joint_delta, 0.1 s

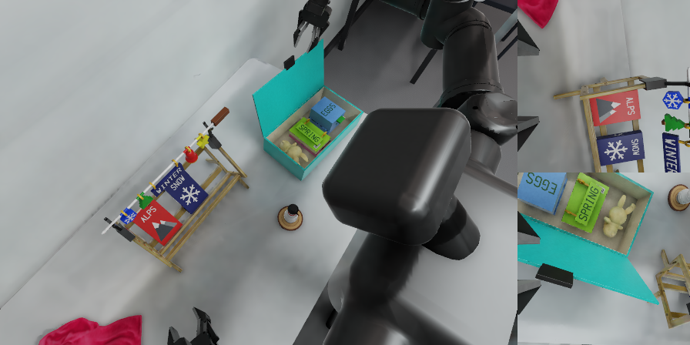R joints 88 -110 -78 -54 -24 -34 81, 466 -503 350, 9 36 -93, 96 21 17, 36. L joints 89 60 30 -136 50 -5 16, 264 327 207, 80 -22 -56, -25 -97 2, 59. Camera 135 202 989, 26 -35 -90, -81 -58 0

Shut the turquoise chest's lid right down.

R530434492609413528555499 L500500500500500500500501
